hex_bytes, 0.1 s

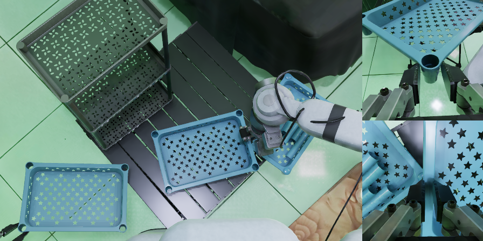R 195 1233 242, -9 99 -5, -96 -10 -25, 12. L -411 1149 -11, 55 64 54, 71 -1 -71, 24. Camera 1340, 0 97 24, 100 0 0

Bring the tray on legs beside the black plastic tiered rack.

80381C8227FB80B7FDFFF800800800800800800FFF
